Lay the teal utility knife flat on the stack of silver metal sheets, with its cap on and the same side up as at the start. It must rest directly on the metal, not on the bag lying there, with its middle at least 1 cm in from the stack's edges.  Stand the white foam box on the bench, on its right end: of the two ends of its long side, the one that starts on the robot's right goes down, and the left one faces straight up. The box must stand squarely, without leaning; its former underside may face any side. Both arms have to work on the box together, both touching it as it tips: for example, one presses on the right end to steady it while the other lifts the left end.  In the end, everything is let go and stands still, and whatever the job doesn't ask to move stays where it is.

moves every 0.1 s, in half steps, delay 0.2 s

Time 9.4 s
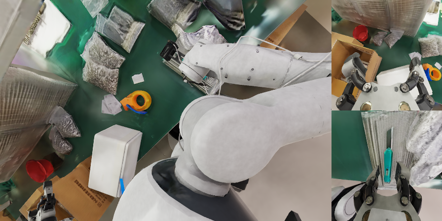C604 R492673278483598513558499581045e575587253 L361599154425554537544501590120e444613080

R472492494492498501505 L507504512504508505489
R446486488484494504505 L516510524507514508489
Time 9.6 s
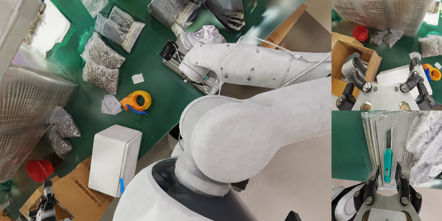C604 R491673277483598511558501581046e574588254 L361598155424553538545501589118e445613080

R431480492486494508507 L520518524509516507483e543504477
R432482490486494508505 L520516524509516507488e545500476
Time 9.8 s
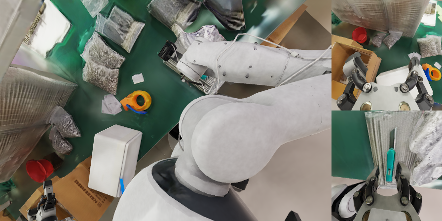C604 R485671275482598505557507582050e572591258 L363599158425549544551499586109e448614079

R433482481486494509507 L523526508507514508482
R435482476486494509505 L524532501508514510488
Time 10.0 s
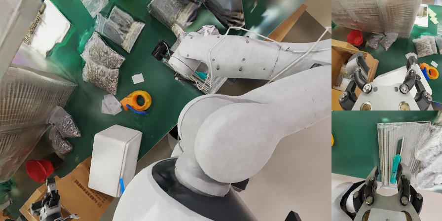C604 R480670274480598500555511583053e569594261 L364600160426546549554499584101e452615077

R438482468488494509507e464510550 L525540493507512508483
R440480467490494508505e462504553 L527538492509512507488
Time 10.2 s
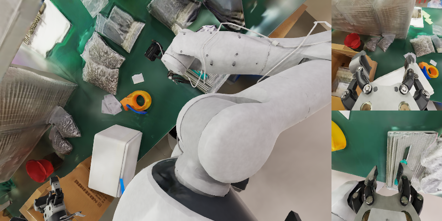C604 R472668271475597494553519583058e564597267 L367603160427540556560499580088e461615075

R443482464490494508507 L528536485508508505486
R443482462490496508505 L528534478506504504491
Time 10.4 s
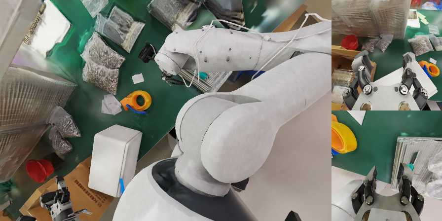C604 R466666267473596490551523583062e561598271 L370606160428535560564498577078e469615073

R444482459490496508507 L528530478504504505488
R446480459493494509505 L529528480505506507492
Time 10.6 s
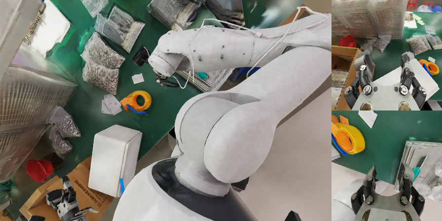C604 R462664264471595487550527583066e558599273 L372609158429533562565498576072e474614072

R447480456493496509507e463510527 L528526478505504507489
R448478454493496509505e463512525 L527530475503502503492
